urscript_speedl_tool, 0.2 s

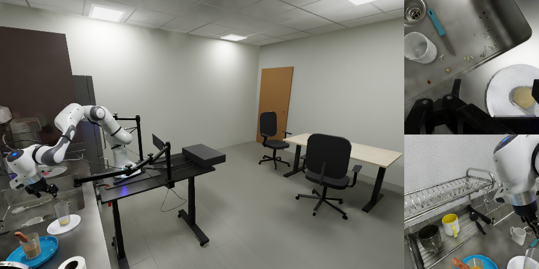R -913 645 974, -5 92 38, 100 2 9, 85. Camera 984, 0 26 97, 100 0 0

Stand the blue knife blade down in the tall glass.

speedl(in_tool([0.119, -0.177, 0.221, 0.07, -0.71, -0.34]), a=5)
rq_move(93)
